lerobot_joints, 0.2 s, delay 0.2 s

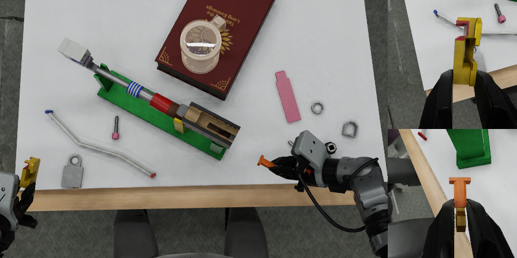R joints -3 -61 25 7 41 12 57, 203 -174 94, 18 78 -60, 82 -46 -35, 11. L joints 49 63 36 -31 -53 39 -18, 183 293 146, 63 -16 -76, -27 -96 -2, 18. Camera 125 -11 952, 18 -1 -98, -4 -100 0
{"right_j1.pos": -3.5, "right_j2.pos": -61.1, "right_j3.pos": 24.8, "right_j4.pos": 7.0, "right_j5.pos": 41.0, "right_j6.pos": 12.3, "right_j7.pos": 57.4, "right_grip.pos": 14, "left_j1.pos": 48.7, "left_j2.pos": 62.7, "left_j3.pos": 35.6, "left_j4.pos": -31.0, "left_j5.pos": -53.2, "left_j6.pos": 39.0, "left_j7.pos": -17.8, "left_grip.pos": 22}

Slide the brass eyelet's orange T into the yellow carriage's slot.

{"right_j1.pos": -3.4, "right_j2.pos": -60.7, "right_j3.pos": 21.6, "right_j4.pos": -2.4, "right_j5.pos": 58.6, "right_j6.pos": 27.5, "right_j7.pos": 57.0, "right_grip.pos": 0, "left_j1.pos": 49.3, "left_j2.pos": 62.9, "left_j3.pos": 34.9, "left_j4.pos": -30.5, "left_j5.pos": -49.9, "left_j6.pos": 35.8, "left_j7.pos": -20.0, "left_grip.pos": 0}
